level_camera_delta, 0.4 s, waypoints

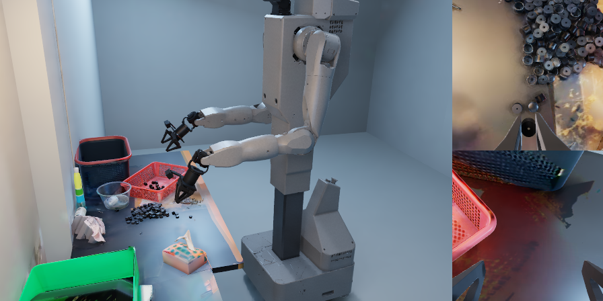R -323 745 2118, -75 63 -21, -38 -15 91, 89. L -204 805 1598, -51 85 -10, -22 -1 98, 13. Base. Camera 884, 0 34 94, 100 0 0

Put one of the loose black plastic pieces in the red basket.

L452473648500548499487 B500500500
